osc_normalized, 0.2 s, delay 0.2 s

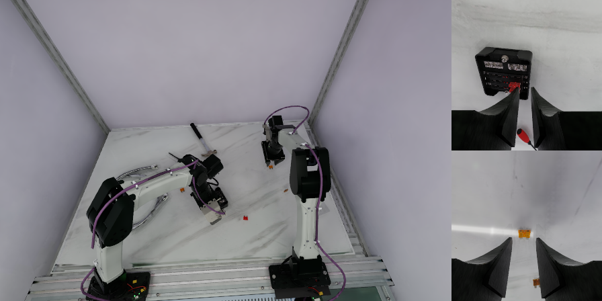R 464 -296 31, 28 2 -96, 9 -100 1, 36. L 264 6 67, -17 -21 -96, -48 87 -11, 18. Camera -91 -61 842, 62 -2 -78, -5 -100 -1

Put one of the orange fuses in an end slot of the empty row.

[0.002, 0.000, 0.002, 0.000, 0.000, 0.000, 0.17, -0.005, 0.018, 0.037, -0.168, -0.017, 0.301, 1.00]
